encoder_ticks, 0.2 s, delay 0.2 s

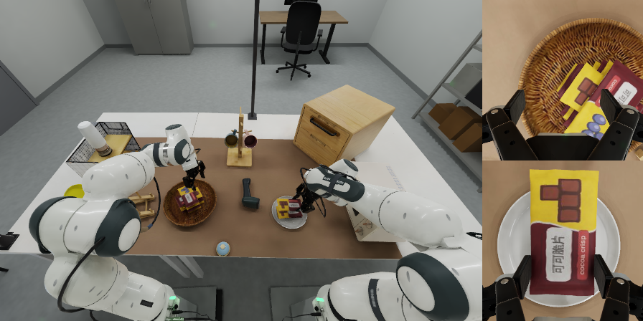R joints 6 -16 1 -153 36 134 -110, 392 -251 71, -1 43 -90, 100 6 2, 66. L joints -15 2 2 -123 -14 115 107, 488 248 114, -18 -16 -97, -92 38 10, 87. Camera -81 17 964, 65 1 -76, 1 -100 -1
2117,1866,2059,312,2459,3570,792,66,1872,2067,2069,654,1887,3360,3269,87

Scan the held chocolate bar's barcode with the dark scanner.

2125,1850,2021,336,2536,3501,747,26,1842,2043,2036,615,1870,3435,2955,88
